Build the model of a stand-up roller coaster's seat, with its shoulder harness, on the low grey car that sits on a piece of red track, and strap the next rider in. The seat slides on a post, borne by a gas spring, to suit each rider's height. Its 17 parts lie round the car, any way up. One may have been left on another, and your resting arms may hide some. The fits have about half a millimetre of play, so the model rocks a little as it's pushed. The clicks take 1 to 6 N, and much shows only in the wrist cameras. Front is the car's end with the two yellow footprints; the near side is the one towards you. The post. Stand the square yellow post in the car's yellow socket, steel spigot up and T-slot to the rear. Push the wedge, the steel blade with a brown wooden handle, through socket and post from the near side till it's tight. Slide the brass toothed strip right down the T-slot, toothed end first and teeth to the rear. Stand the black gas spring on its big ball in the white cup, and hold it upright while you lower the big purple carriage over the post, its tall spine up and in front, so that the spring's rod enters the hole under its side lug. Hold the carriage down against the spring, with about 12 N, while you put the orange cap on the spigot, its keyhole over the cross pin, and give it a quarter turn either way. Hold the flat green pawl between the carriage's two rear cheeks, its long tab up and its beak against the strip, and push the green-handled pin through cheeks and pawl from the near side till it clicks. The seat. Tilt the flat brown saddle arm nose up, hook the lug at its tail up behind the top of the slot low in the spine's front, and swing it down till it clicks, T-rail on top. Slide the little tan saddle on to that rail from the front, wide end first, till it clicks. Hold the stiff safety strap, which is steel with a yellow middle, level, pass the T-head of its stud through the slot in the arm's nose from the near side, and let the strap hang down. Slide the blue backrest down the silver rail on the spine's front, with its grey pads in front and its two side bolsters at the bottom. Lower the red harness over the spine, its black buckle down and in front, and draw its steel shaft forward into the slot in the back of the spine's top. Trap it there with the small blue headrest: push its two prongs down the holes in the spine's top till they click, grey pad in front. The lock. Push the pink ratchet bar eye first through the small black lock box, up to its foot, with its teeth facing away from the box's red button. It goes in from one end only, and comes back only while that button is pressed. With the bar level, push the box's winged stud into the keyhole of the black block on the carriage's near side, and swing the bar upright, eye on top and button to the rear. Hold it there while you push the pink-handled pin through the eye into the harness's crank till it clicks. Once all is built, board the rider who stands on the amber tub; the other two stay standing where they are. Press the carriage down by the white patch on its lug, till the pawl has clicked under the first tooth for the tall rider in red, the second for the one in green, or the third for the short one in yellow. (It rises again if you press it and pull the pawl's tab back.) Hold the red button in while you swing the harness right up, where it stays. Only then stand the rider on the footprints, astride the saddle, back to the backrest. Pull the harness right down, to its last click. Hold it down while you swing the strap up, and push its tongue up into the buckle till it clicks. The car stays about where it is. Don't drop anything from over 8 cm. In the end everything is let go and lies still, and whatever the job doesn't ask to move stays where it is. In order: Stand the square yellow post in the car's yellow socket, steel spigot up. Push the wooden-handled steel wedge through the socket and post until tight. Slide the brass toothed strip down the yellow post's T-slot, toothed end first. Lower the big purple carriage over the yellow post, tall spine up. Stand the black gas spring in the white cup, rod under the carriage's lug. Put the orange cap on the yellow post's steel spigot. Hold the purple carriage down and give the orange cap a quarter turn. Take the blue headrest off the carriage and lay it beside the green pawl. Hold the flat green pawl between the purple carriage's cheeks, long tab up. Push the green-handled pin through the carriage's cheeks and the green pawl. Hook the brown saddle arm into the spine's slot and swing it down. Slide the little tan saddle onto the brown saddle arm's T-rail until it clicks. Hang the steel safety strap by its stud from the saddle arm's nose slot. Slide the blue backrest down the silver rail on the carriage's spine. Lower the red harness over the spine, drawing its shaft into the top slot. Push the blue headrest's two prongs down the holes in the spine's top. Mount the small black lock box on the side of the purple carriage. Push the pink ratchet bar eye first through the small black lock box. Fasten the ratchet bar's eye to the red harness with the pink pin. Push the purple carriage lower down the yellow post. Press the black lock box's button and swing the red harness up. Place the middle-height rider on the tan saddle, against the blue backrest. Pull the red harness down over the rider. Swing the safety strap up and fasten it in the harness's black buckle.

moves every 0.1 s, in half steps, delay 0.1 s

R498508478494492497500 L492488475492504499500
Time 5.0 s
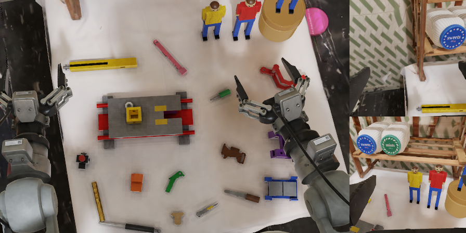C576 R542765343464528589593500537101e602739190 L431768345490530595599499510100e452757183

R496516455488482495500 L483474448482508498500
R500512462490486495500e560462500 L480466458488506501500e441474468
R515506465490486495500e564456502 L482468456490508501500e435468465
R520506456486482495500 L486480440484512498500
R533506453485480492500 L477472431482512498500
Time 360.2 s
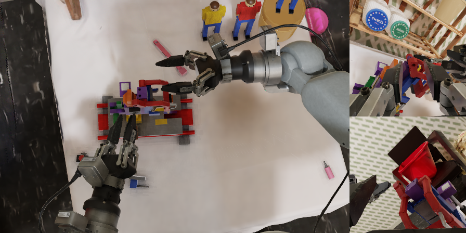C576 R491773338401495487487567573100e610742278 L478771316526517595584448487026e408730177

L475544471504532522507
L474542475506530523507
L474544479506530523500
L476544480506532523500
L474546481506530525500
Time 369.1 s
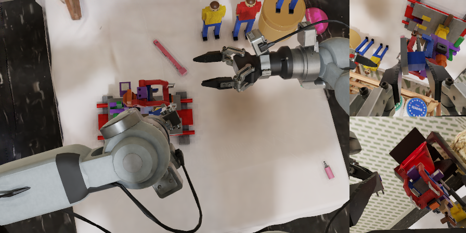C576 R511773341401495487487567573100e618735279 L497762320507587548409526467028e403707265

L489462553526520527490e509398553
L472482556524520526490
L473500533512512517490
L476516520511508513490e495454508
L474524518513510515490e495448508
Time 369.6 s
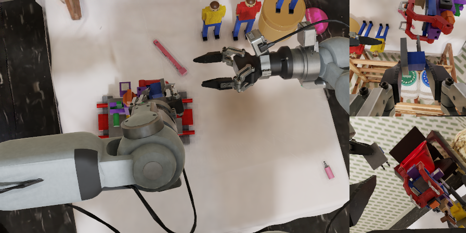C576 R511774341401495487487567573100e619734280 L494758330501578562402514484028e404692273

L467526513510510517490
Re505490509 L475522510509508513490
Re505490509 L485514505505504507490e501470506
L492514501504504504490e505462511
L489508505505504507490
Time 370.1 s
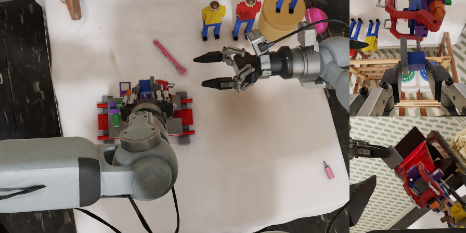C576 R511774341401495487487567573100e619733280 L489762332498574568401506490028e403684274

L488512503503504506490
L492512503503504506490
L489512505505506507490e507474509
L490514503505506507490e509468511
L489508505504502504490
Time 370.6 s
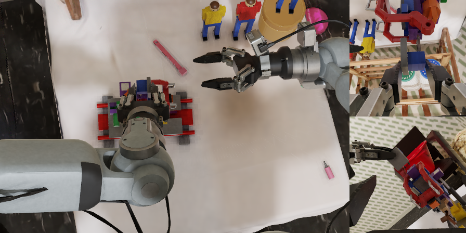C576 R510774341401495487487567573100e619733281 L486765333496571571400501494028e404680275

L496504502
Re503492506
Re503492506
hold
hold
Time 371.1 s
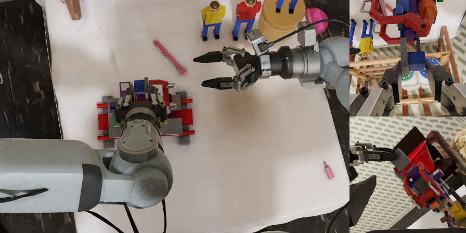C576 R511774341401495487487567573100e620732281 L486766333496571571400500494028e405678276

hold
L504500502502500502490
L506502501
L506504499502500502490
L502506498e520476518
L502508498e520470518
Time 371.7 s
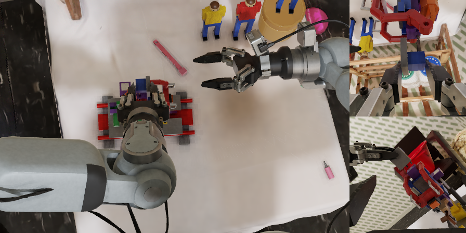C576 R510774341401495487487567573100e620732281 L487766333495570571400500494028e407678278

L500504502
L498506502
L500506500
L500506498e513480509
L500506498e515476512
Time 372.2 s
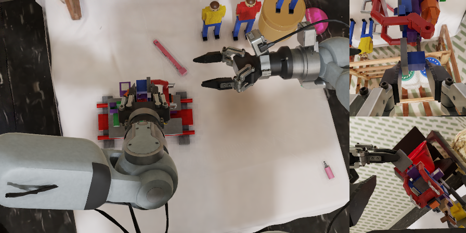C576 R511774341401495487487567573100e620732281 L487767333495569572400499494028e409674280

L500506498
L500506498
L500506498
L500506498
L500506498
L500506498
L500504496
L500504496
L500506496
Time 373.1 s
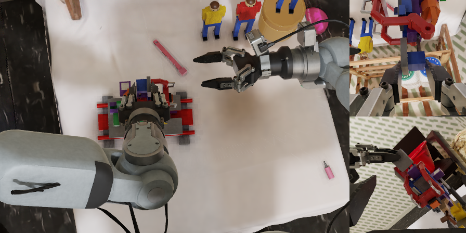C576 R511774341401495487487567573100e620732281 L487767333495569572400499494028e411672281

hold
hold
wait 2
L500508500
L500516502
L500520502
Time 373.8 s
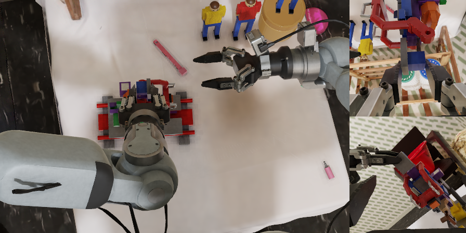C576 R511774341401495487487567573100e620732281 L487769333495570572400499494028e411673281

L500518502
L500512502
L500512500
L500514500e507500507
L500510500e507498507
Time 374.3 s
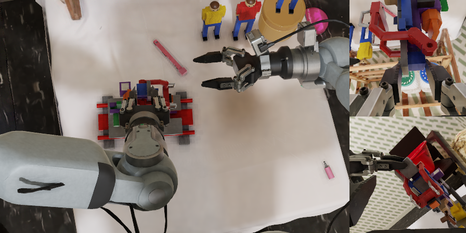C576 R511774341401495487487567573100e620732281 L487773333495570572400499494028e412675282

L498508498
L498508498498500500490
L498508498
L498506498
L498506498
L498506498
L498506496
L498506496
L498506496
L498506496
L498506496
L498506496
L498506496
L498506496
L498506496
L500502498
L502500502500500500490
L500500500500500500514
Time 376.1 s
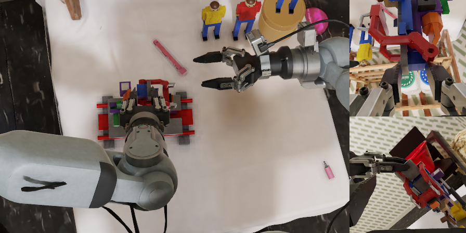C576 R511774341401495487487567573100e620732281 L487774333495570572400499494028e412675283

L500500500500500500507
L500502500500500500505
hold
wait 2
L500478504
L499458508
